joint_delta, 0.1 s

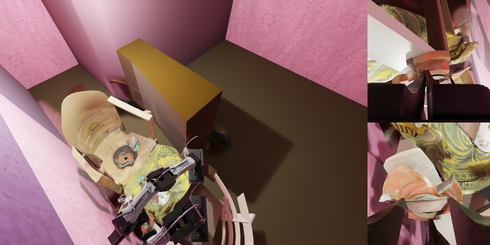R joints 47 145 124 -83 13 105, 305 163 232, 0 -31 -95, -84 -52 17, 60. L joints 33 99 44 -32 19 -81, 263 217 220, 22 -24 -95, 91 41 10, 1. Camera 76 261 1334, 0 -56 -83, -100 1 0

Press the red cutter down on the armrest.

R499502501497498499518 L496509496502489498501
